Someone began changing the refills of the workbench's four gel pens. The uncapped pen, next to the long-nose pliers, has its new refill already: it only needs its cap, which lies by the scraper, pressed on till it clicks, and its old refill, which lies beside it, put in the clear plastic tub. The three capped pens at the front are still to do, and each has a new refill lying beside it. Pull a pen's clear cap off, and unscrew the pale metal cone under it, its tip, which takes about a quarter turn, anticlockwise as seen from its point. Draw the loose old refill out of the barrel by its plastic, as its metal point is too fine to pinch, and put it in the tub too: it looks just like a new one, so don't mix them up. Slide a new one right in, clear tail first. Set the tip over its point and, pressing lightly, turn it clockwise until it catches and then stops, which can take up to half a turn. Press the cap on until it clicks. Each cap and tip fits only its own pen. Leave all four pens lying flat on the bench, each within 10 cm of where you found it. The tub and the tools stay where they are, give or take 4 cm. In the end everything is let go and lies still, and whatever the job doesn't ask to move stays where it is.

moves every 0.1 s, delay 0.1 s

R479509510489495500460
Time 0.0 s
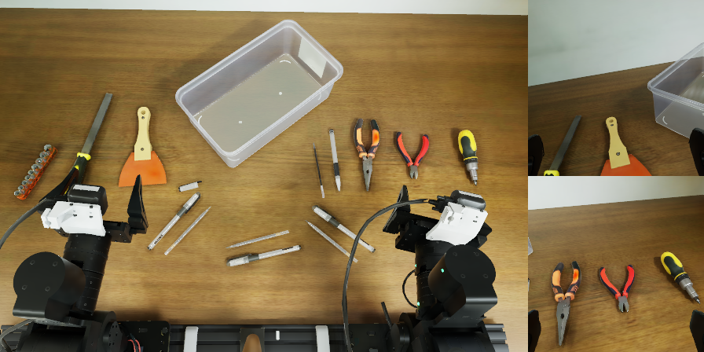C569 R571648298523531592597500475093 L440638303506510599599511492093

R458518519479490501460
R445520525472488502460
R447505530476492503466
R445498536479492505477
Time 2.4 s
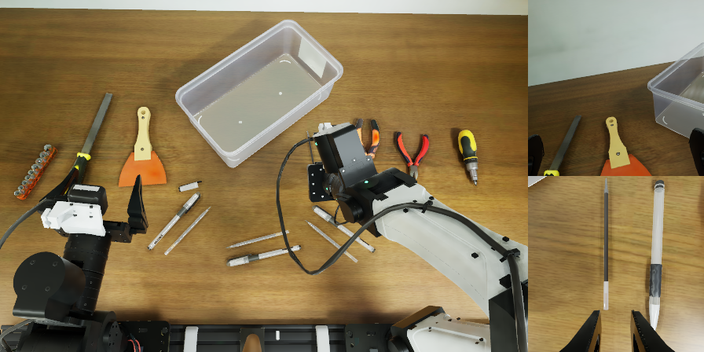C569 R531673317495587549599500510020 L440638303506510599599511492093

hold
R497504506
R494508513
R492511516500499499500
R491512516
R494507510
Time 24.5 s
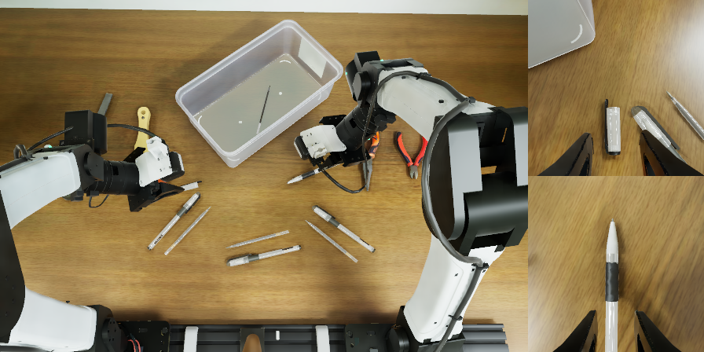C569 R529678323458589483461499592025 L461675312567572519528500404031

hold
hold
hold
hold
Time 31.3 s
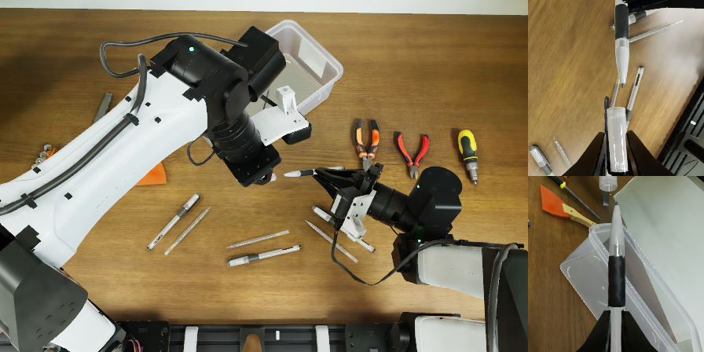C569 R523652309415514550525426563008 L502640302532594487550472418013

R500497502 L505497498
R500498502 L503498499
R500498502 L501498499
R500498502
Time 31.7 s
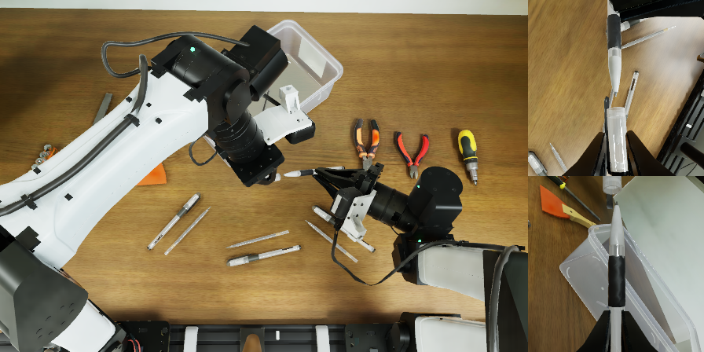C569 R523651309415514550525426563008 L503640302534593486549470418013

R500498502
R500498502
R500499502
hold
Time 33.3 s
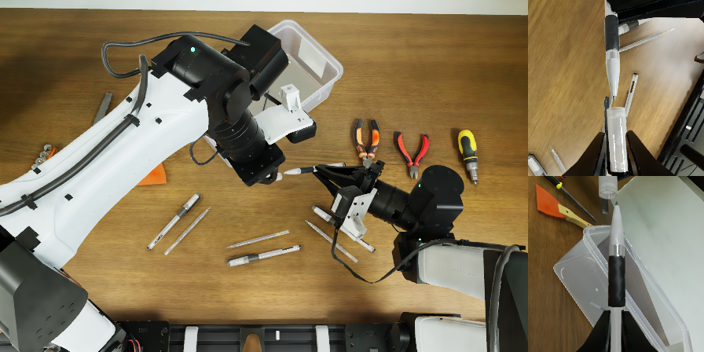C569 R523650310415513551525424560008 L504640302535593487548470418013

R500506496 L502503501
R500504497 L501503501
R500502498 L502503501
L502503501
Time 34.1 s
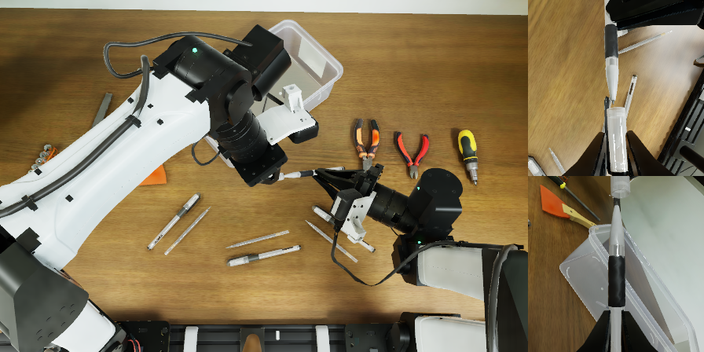C569 R523651309415514550525425562008 L504639302535593487548470418013

L500504500
L499502500
L499501500
hold
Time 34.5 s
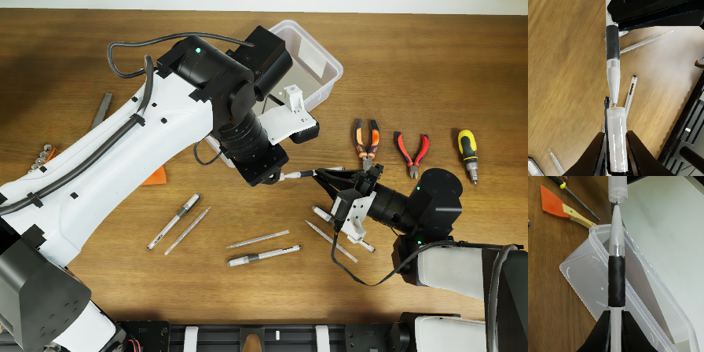C569 R523651309415514550525425562008 L505640302535593486548470418013

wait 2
L501502501
L502502501
L503503502
L505503502
L505502503
L506502503
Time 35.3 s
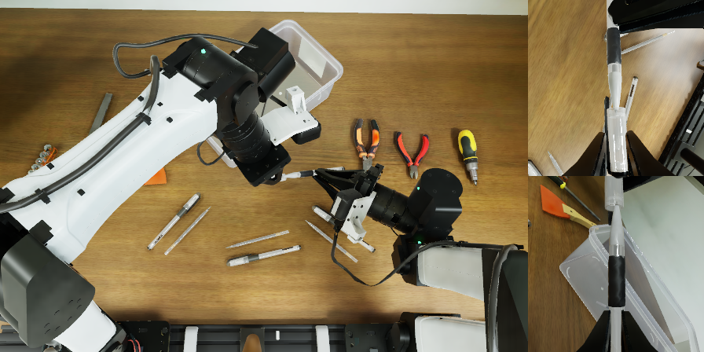C569 R523651309415514550525425562008 L506641302535593486548469418013

L504501502
L502500502
hold
hold
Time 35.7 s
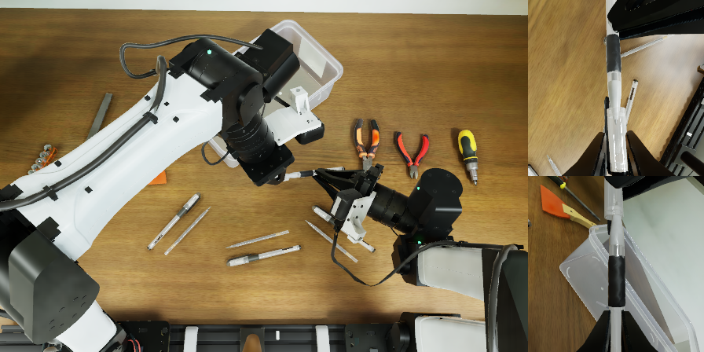C569 R523651309415514550525425562008 L507642302535593486548469418013

hold
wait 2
R500500499
L502501501
L504502501
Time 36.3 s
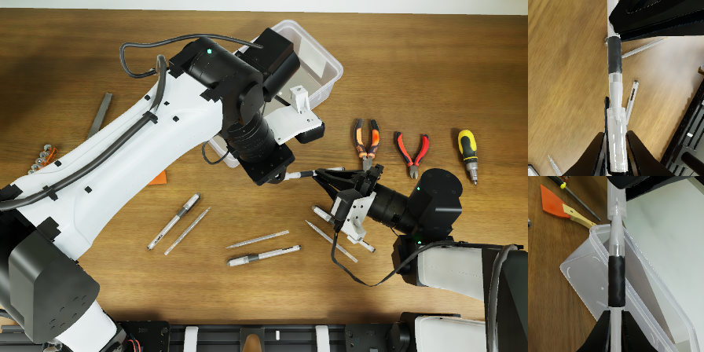C569 R523652309415514550525426562008 L507642303535593486548470418013

L503502501
L502501500
hold
hold
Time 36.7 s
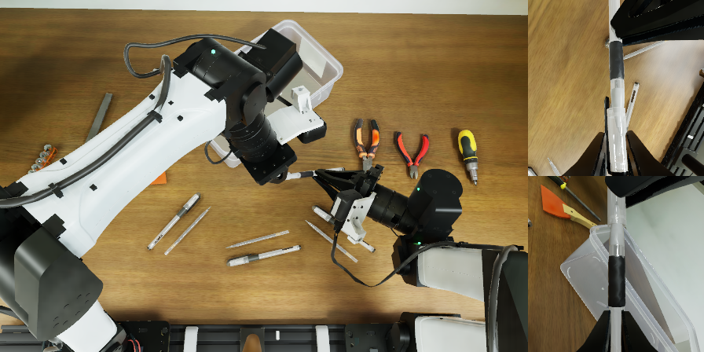C569 R523652309415514550525426562008 L508643303535593486549470418013

hold
L503501501
L506503502
L507504502
L507505503
L505503502
L504503502
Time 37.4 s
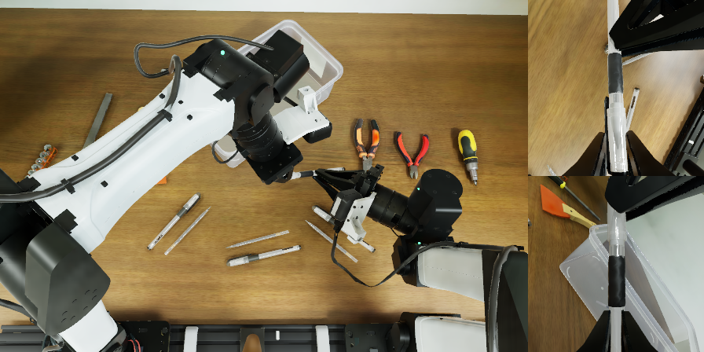C569 R523652309415514551525425562008 L510644304535593486548470418013

L504502501
L504502501
R495496495502496501492 L508503502500501499490
R490493489503491502492 L511504502500501497490
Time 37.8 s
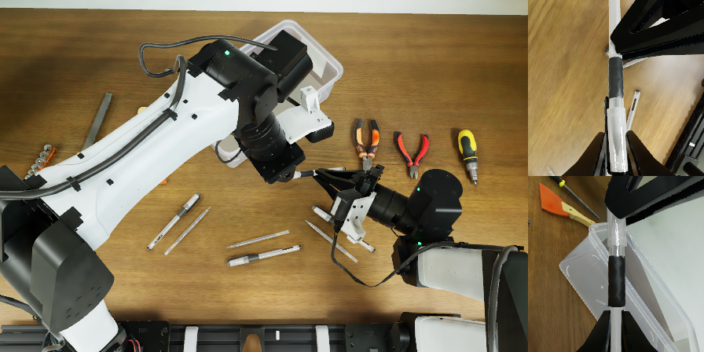C569 R523652309415514552525425562008 L511644304534593487549470418013

R490493489502491502492 L510504501500501497490
R486491485503487503492 L512504500499502497490
R483489481504485503492 L514505500499502496490
R480487479504483504492 L516506500499502496490
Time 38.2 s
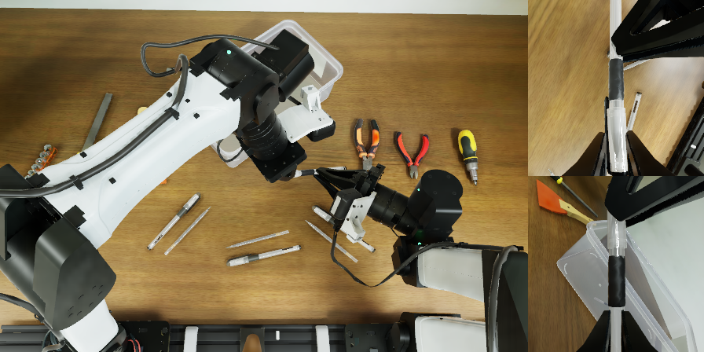C569 R523652309416514553526425561008 L511644305534593487549471418013

R480487478504482504492 L515506500499502496490
R478486476504481504492 L516506500499503496490
R476485474504479504492 L518507499499503495490
R474484472505477505492 L519508499499503495490
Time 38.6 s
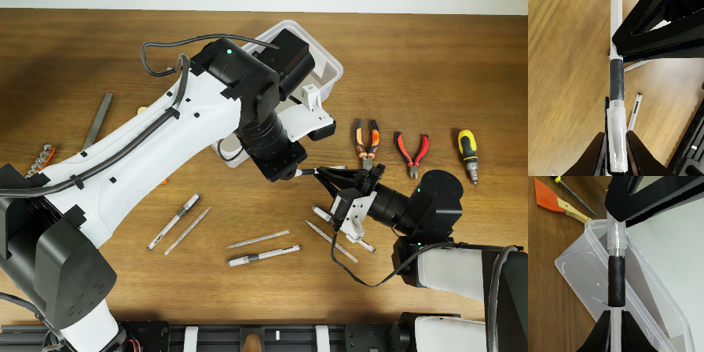C569 R523651310417514553526424560008 L511644305534593488549471418013

R472482470505475505492 L520508499498503494490
R471482468505474505492 L521508499498503494490
R471482467505474505492 L521508498498504494490
R471481468505474505492 L521508498498504494490
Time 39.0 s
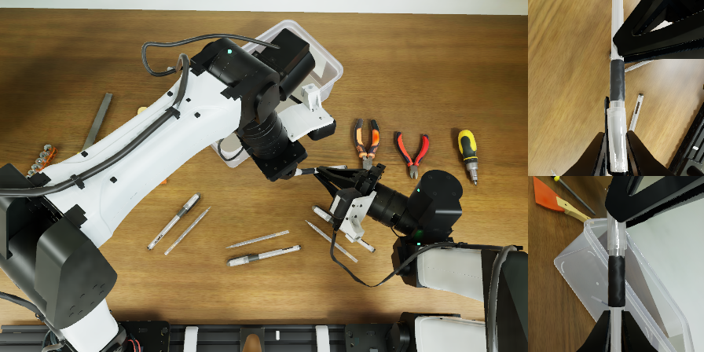C569 R523651310417514554526424560008 L511644306534593488549472418013

R471481468505474506492 L521508498498504494490
R472481468505474506492 L522508498498503494490
R474483469504475505492 L520507499498502494490
R474483469504475505492 L520508499498502494490
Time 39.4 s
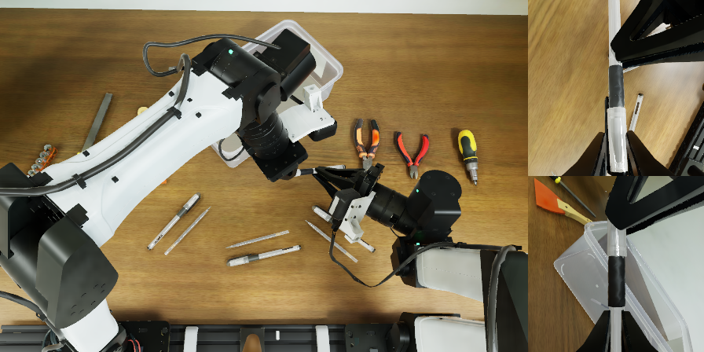C569 R523651310416513553525424559009 L512645305534593488548471417013

R474483469504475505492 L520508499498502494490
R474483469504475505492 L520507499498502494490
R474482469504475505492 L520507499498502494490
R483489478502482504492 L513505497498501496490
R492494488500490502492 L505502496498500498490
R496497492500494502492 L502500496498500499514
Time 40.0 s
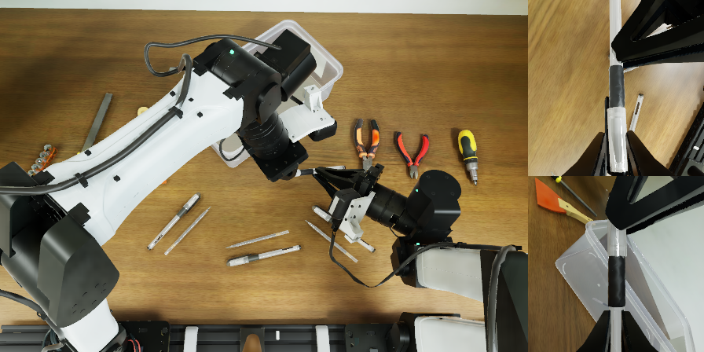C569 R523652309416514553525424560009 L512645306534593487548471417013

R500500497499498501492 L498499495498499500514
R500500497 L498499496498499500511
R501503500 L498499496
R501503500 L496496496
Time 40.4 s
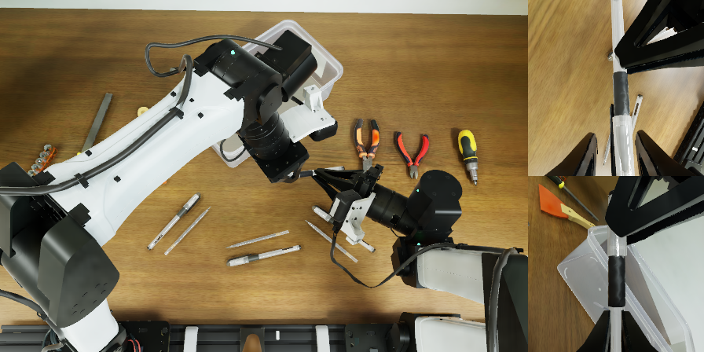C569 R522651309415513551525424560009 L512645305534593487549471418026

R501503500 L493493495
R502503500 L485484494
R502503500 L478475493
R502507504495498496492 L464475491508505500500
R502511508491497492492 L450476491516509501500
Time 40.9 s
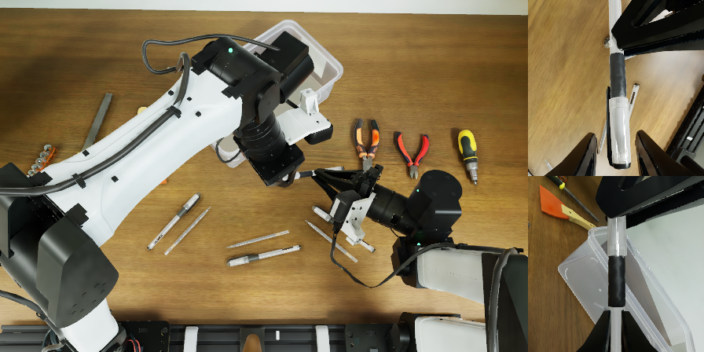C569 R522653308415516550524427564008 L509644303531594485550470419026

R504505522492493482492 L431487485524514507500
R507500535494489474492 L421500485529518511500
R509500544498485469492 L440506489521514511500
R510507549500482466492 L464505495511510509500
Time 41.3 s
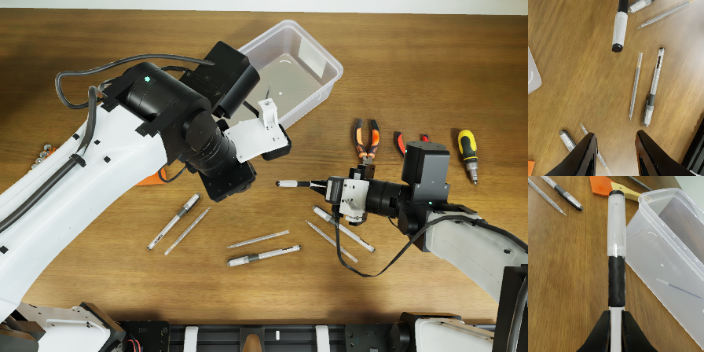C569 R523661309416544531509454588008 L490639299528596503541491409026

R511519546496481465492 L484505499504506505500
R510524543492480464492 L488507498501503504500
R510527541489481464492 L490507497500502503500
R511528539487482464492 L491506497
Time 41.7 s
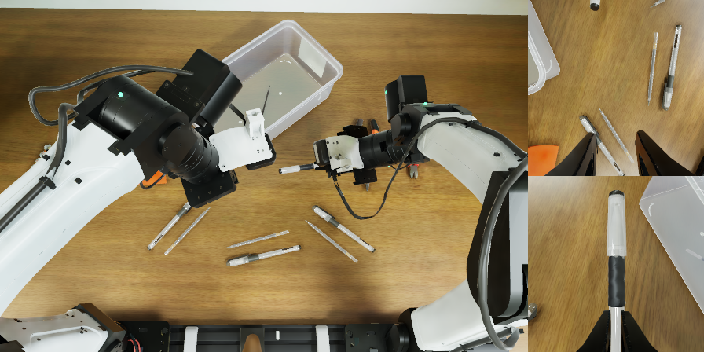C569 R526667319432573503479477595008 L486639300524597509536499407026

R510529532491486472492 L493503498
R510530527497489480492 L496500498
R508529517500493488492 L498498498
R504527512502495493492 L499498499
